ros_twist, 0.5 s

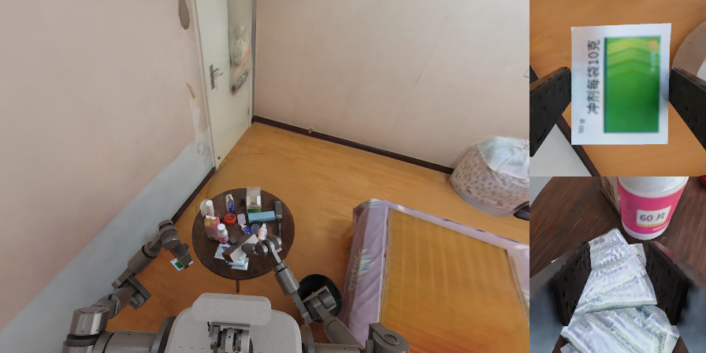R 544 132 625, 40 58 -71, 77 -64 -8, 40. L 434 340 650, 0 0 -100, -63 -78 0, 68. Camera -114 -56 1858, 69 1 -72, 5 -100 3

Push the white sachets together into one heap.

right_twist: {linear: {x: -0.028, y: 0.138, z: 0.017}, angular: {x: 0.02, y: -0.18, z: 0.17}}
right_gripper: {position: 0.040}
left_twist: {linear: {x: 0.000, y: 0.000, z: 0.000}, angular: {x: 0.00, y: 0.00, z: 0.00}}
left_gripper: {position: 0.064}
